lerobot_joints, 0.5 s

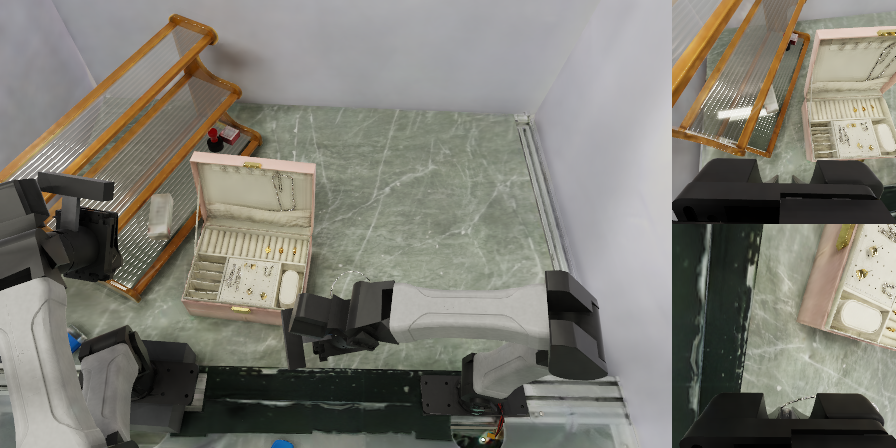R joints 81 82 60 -56 14 -22, 95 -74 97, 27 16 -95, 94 18 30, 12. L joints 28 38 49 -68 21 28, 147 326 239, 62 -11 -77, -16 -99 1, 16. Camera -183 -2 922, 52 -3 -85, 1 -100 4
{"right_j1.pos": 81.0, "right_j2.pos": 82.4, "right_j3.pos": 60.4, "right_j4.pos": -56.3, "right_j5.pos": 14.0, "right_j6.pos": -22.1, "right_grip.pos": 16, "left_j1.pos": 28.4, "left_j2.pos": 37.9, "left_j3.pos": 49.4, "left_j4.pos": -67.5, "left_j5.pos": 21.3, "left_j6.pos": 27.9, "left_grip.pos": 22}

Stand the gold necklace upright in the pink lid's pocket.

{"right_j1.pos": 79.0, "right_j2.pos": 72.3, "right_j3.pos": 55.7, "right_j4.pos": -46.3, "right_j5.pos": 17.5, "right_j6.pos": -9.5, "right_grip.pos": 10, "left_j1.pos": 28.4, "left_j2.pos": 37.9, "left_j3.pos": 49.4, "left_j4.pos": -67.5, "left_j5.pos": 21.3, "left_j6.pos": 27.9, "left_grip.pos": 22}
